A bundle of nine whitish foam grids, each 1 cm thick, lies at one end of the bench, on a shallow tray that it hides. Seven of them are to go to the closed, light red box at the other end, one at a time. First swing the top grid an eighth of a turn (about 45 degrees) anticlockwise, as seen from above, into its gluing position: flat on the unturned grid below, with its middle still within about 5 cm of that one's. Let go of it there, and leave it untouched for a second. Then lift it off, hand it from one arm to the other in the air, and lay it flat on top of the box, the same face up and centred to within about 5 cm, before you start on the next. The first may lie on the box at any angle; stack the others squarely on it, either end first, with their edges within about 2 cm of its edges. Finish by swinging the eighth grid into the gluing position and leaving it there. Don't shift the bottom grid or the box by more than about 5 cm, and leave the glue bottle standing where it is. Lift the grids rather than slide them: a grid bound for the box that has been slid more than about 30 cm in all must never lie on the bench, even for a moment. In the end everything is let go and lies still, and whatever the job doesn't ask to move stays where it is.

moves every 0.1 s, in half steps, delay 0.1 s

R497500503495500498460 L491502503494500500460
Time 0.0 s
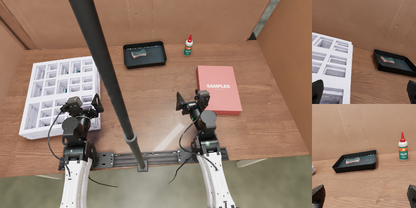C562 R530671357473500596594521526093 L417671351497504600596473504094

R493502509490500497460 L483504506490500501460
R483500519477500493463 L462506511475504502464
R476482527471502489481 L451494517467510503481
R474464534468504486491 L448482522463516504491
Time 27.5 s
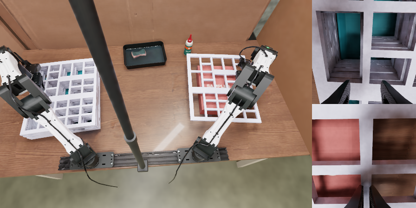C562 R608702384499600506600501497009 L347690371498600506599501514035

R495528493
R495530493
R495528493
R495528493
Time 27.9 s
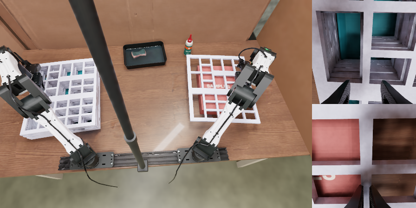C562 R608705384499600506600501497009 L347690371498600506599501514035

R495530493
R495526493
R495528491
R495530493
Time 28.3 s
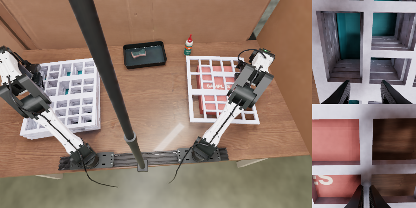C562 R608706384499600506600501497009 L347690371498600506599501514035

R495532491
R500500500500500500492
R500500500
hold
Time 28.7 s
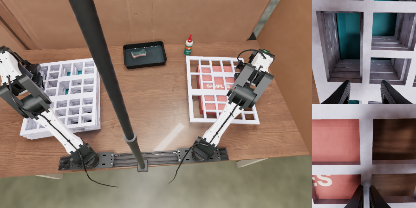C562 R608707384500600506600501497009 L347690371498600506599501514035

hold
R501500502500500500531
R501500502500500500531
R503500501500500500520
hold
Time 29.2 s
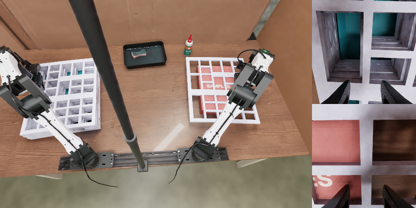C562 R608707384499600507600501497038 L347690371498600506599501514035

hold
hold
R502488499 L501514497500502500500
R502478499 L501526497
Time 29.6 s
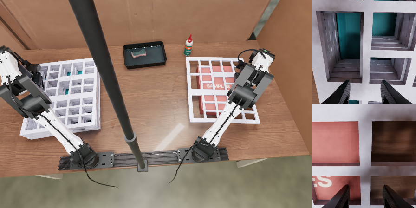C562 R608707385499600507600501497038 L347690371498600506599501514035

R502472499 L506534494499504498500
R503480501 L509528490497506497500
R500482500 L509522490
R500480500 L506520494
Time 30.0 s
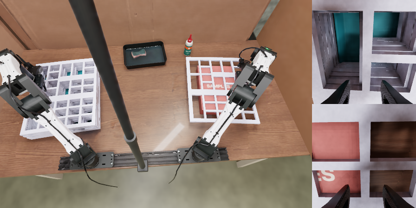C562 R608704385499600507600501497038 L347694372499600506599501513035

R500476500 L506522494
R503474501 L506520494
R503474501 L507522491
R503476501 L507522491
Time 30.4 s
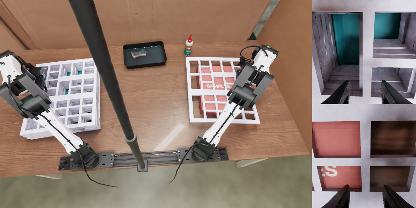C562 R608701385499600506600501497038 L347696372498600506599501513035

R503482501 L507514491
R500488500 L506508494
R500492500 L506506494
R499492498 L506506494
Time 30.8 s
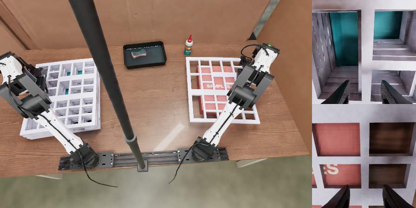C562 R608700385499600507600501497038 L347697372499600505599501513035

R499492498 L506506494
R499492498 L506506494
R499492498 L504502494
R499492498 L503498497
R499492498 L502494499
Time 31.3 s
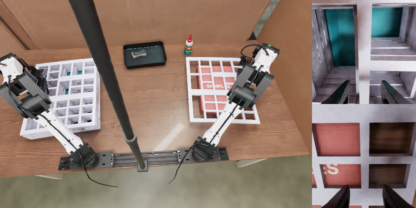C562 R608700385499600507600501497038 L348700371500600504599500512035

R499492498 L500492500
R499494498 L499490503
R500494500 L498490501
R500494500 L500490500
R500494500 L500492500
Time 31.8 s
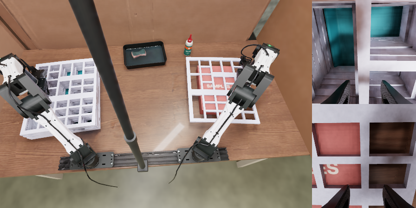C562 R608700385499600507600501497038 L348699370500600504599500512035

R500494500 L501494502
R499494498
hold
hold
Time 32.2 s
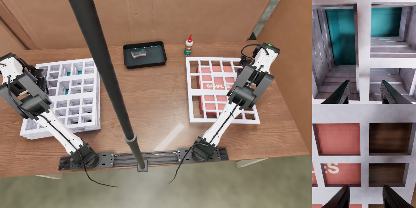C562 R609698385500600507600501497038 L348698371499600505599500512035

hold
R499504498
R499504498
R499504498
R499504498
R499504498
R499504498
R489504499 L500502500500498500465
R481504500 L500502500500498500465
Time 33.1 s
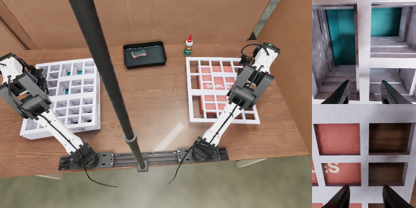C562 R608699385499600507600501497038 L348698371499600505599500512011

R452498502 L500502500500500500490
R430488505501498497500 L500502500500500500493
R412480515505498496500 L500502500500500500493
R410476521505498496500 L500502500500500500493
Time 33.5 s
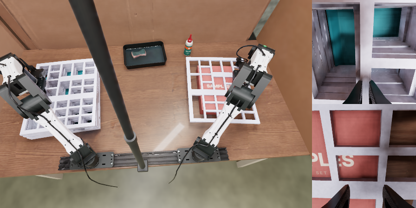C562 R601699383498600504600502498038 L348698371499600505599500512009

R442484516
R443486513 L500490500
R436486510 L500478500
R445488513 L498478501
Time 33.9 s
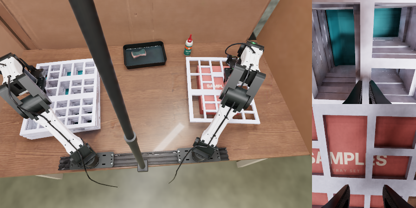C562 R589696384499600505600501500038 L348698371500600505599500512009

R439480515504502499500 L494470502501494504493
R434480510 L494464500503490503493
R443484507 L494466502503490503493
R437480507501502502500 L495472491504476505493
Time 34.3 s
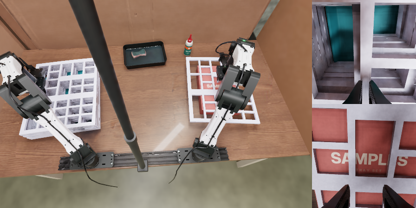C562 R580693386500600507600500502038 L349696370501600504599499513009

R430478505 L497476480504462505493
R441484506 L498478477501466504493
R436478510502502499500 L500484470501460502493
R432476506 L505492465499456503493
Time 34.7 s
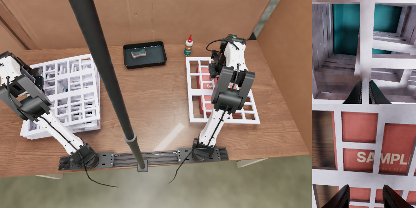C562 R570689386499600506600501503038 L349694368499600505596499526009

R441480508 L504494469499462503493
R438476511502502499500 L506490468499458503493
R434472510 L508492468499454504493
R444472515 L507494470499462503493
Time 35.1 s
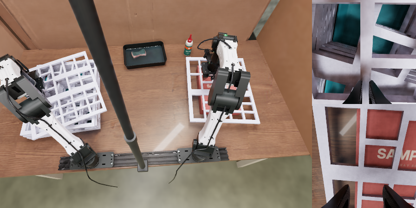C562 R559687385499600502600501504038 L351694363499600505589498546009

R440466523510502499500 L507492470499458503493
R435462520510504499500 L510494469499452503493
R445466519508504499500 L507494472497460503493
R437466520508504499500 L510498473498458505493
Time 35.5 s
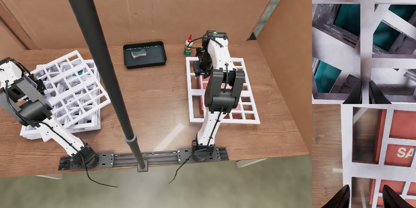C562 R550685386499600503600501506038 L353694360499600505580498560009

R431466520508504499500 L514504472498452505493
R443474520506502500500 L512504475497462503493
R437478520506502500500 L508506480497470503493
R430482518 L506514487499476504493
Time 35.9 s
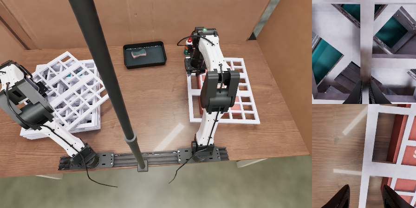C562 R540681386499600505600501507038 L356695357497600504567499574009

R441488518 L504512488497482503493
R436496518 L503510490497488503493
R430502518499504498500 L500508494497494503493
R412506520 L499508492497496503493
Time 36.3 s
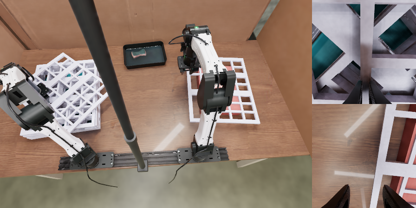C562 R531677387499600507600500507038 L356697356497600504561499579009

R405512520 L498504494
R409514519497504499500 L498502494497498503533
R417512518 L498500494497498503533
R436512518 L498500494497498503520
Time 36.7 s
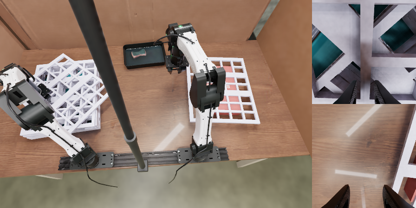C562 R516677388499600506600500510038 L356698356497600504560499580030

R446514516 L500500494
R453514516499504498500 L498500494
R455514516 L499500496
R458514512
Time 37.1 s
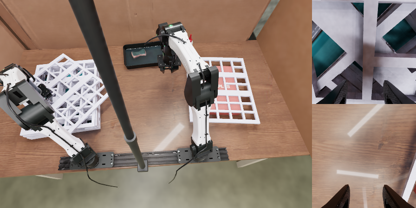C562 R509677388499600506600501509038 L356698355496600503560500580040

R464514512
R469514513
R471516514
R470516512
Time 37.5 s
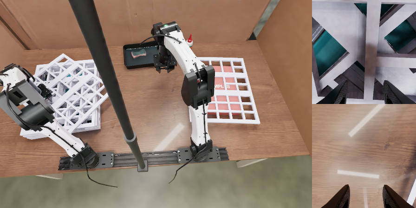C562 R505676389499600506600501509038 L356698355495600502559501581040

R470516512
R474516511
R479516512
R485516512 L501500502
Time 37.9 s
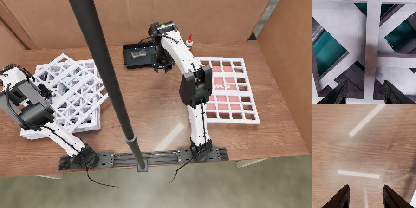C562 R502676389499600506600501509038 L356698355495600502559501581040

R487516511
R487516511
R487516511
R490514508
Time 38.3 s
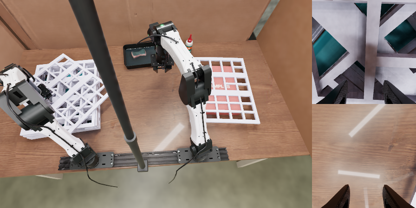C562 R501677389499600506600500508038 L356698355495600502559501581040

R493508505
R497500503
hold
hold
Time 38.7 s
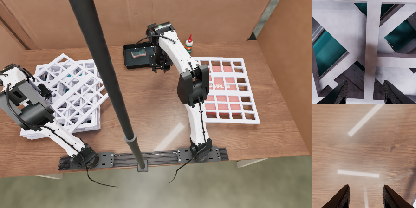C562 R500678390500600505600499508038 L356698355495600502559501581040

hold
hold
L501500502500500500460
L501500502500500500460
L501500502500500500487
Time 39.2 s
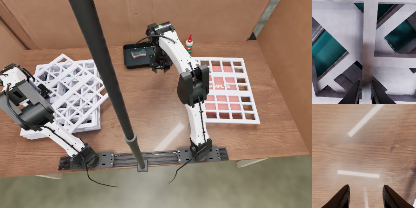C562 R500678390500600505600499508038 L356698355495600502559501581009

L498500501500500500493
L498500501500500500493
L498500501500500500493
L498486501
L498472501
L506460506503502501493
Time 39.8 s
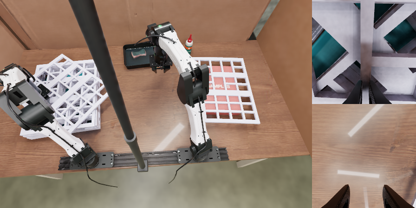C562 R500678390500600505600499508038 L356697354496600502559501581009

L513454513503504503493
L537458521503512503493
L557460529506518504493
L570468531506520504493
